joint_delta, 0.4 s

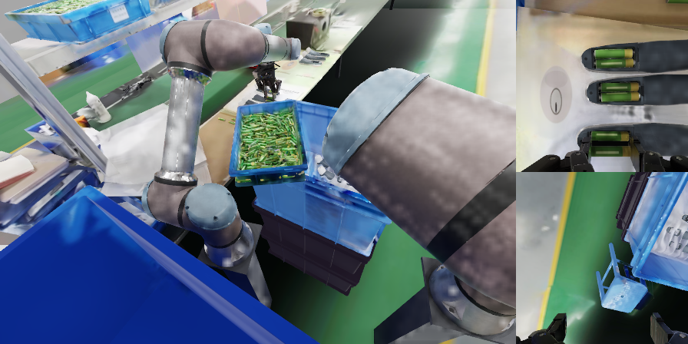R joints 46 -126 111 -94 -71 -41, 373 -361 405, 45 2 -89, -1 100 2, 87. L joints 85 -45 67 -112 -90 12, 771 373 47, 0 0 -100, 28 96 0, 44. Camera -269 31 670, 62 30 -73, 29 -95 -14

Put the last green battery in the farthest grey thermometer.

R500500500500500500501 L499501501500503503540
